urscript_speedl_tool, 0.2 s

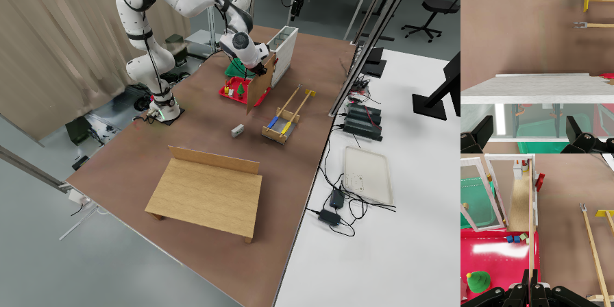R 160 603 1019, 36 76 55, 85 -3 -52, 5. L 415 462 1426, 0 100 1, -52 1 -85, 87. Camera 864, -2 81 59, 100 2 0

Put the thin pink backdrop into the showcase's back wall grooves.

speedl(in_tool([0.058, -0.005, 0.037, -0.01, -0.06, 0.01]), a=5) # right
rq_move(255) # right
speedl(in_tool([0.000, 0.000, 0.000, 0.00, 0.00, 0.00]), a=5) # left
rq_move(0) # left
